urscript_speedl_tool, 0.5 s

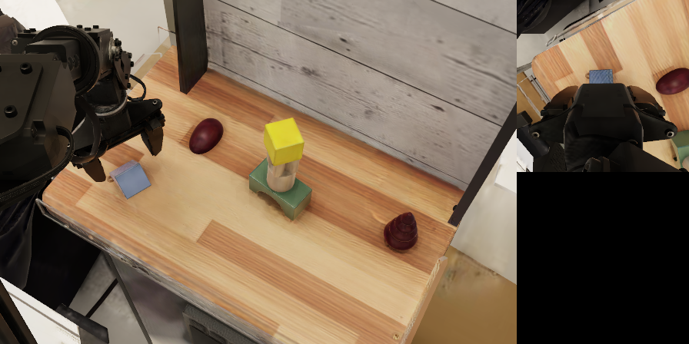R -137 554 349, -1 100 2, 84 0 54, 51. Camera 603, 0 86 51, 100 0 0

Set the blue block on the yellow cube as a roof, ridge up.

speedl(in_tool([0.000, 0.001, 0.008, 0.00, 0.00, 0.01]), a=5)
rq_move(0)
